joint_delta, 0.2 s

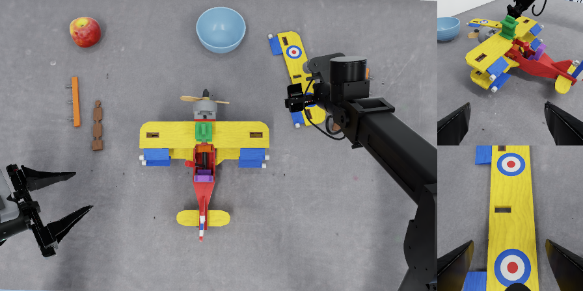R joints 9 121 81 -9 -2 -4, 536 -219 42, 63 13 -77, 21 -98 0, 69. L joints 22 67 39 -38 66 65, 263 238 166, 49 -79 -38, -85 -53 0, 67. Camera 145 -8 766, 32 0 -95, 1 -100 0

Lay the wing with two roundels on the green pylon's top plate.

R500500499501500500501 L500500500500500500501
